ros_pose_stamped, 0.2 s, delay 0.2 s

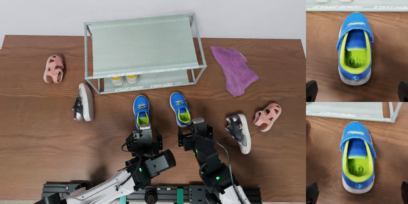R 268 -151 108, 80 19 -58, 24 -97 1, 88. L 240 34 101, 78 8 -62, 11 -99 2, 87. Camera 150 6 848, 28 -1 -96, 2 -100 1
right_pose: {position: {x: 0.2682, y: -0.1511, z: 0.1077}, orientation: {x: -0.881, y: -0.109, z: -0.457, w: 0.050}}
right_gripper: {position: 0.0881}
left_pose: {position: {x: 0.2399, y: 0.0342, z: 0.1013}, orientation: {x: -0.897, y: -0.055, z: -0.437, w: 0.015}}
left_gripper: {position: 0.0869}

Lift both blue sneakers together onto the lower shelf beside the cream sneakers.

right_pose: {position: {x: 0.2642, y: -0.1503, z: 0.1005}, orientation: {x: -0.887, y: -0.111, z: -0.446, w: 0.051}}
right_gripper: {position: 0.0889}
left_pose: {position: {x: 0.2410, y: 0.0396, z: 0.0969}, orientation: {x: -0.892, y: -0.058, z: -0.448, w: 0.035}}
left_gripper: {position: 0.0877}
